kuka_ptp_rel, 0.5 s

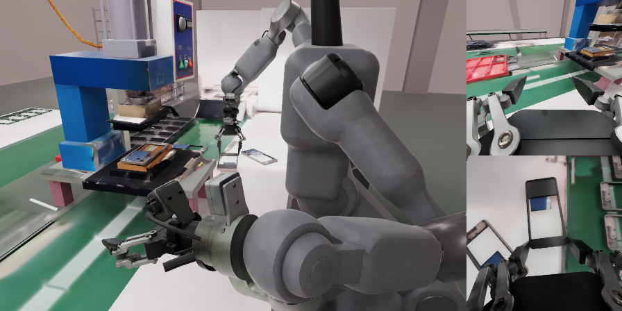R joints -96 -31 19 95 45 28 -47, 330 -366 18, -8 48 -87, 99 16 0, 77. L joints 105 -65 -99 -116 -39 22 65, 300 464 203, 90 -35 -27, -37 -93 -2, 88. Camera 34 862 511, 21 -91 -37, -97 -23 1

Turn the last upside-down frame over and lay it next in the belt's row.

R: PTP_REL {A1 9.76, A2 -1.40, A3 -4.17, A4 2.04, A5 3.45, A6 -0.79, A7 -5.93}
R: GRIP(69.2)
